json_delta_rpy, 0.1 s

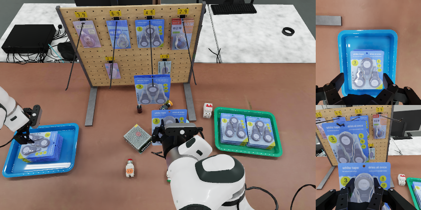R 344 -45 361, 89 7 -46, 7 -100 -4, 47. L 384 545 186, 0 0 -100, -100 -8 0, 89. Camera -4 -2 1010, 55 0 -84, 0 -100 0

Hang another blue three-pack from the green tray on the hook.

{"right": {"position": {"x": -3.2, "y": 14.1, "z": 10.0}, "rotation": {"roll": 0.1, "pitch": -2.4, "yaw": 0.3}, "grip": 0.08}}
